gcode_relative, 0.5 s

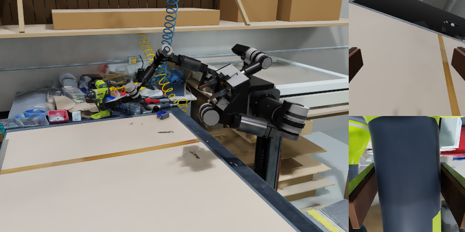R 759 -544 62, 66 -68 -31, 72 70 0, 43. L 462 442 388, 93 1 -36, 12 -95 30, 74. Camera 1035 1612 757, -32 -88 -34, -94 35 0

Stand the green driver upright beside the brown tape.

T1 G91 G1 X-1.3 Y12.8 Z65.0 A0.4 B0.1 C1.4 S0.0
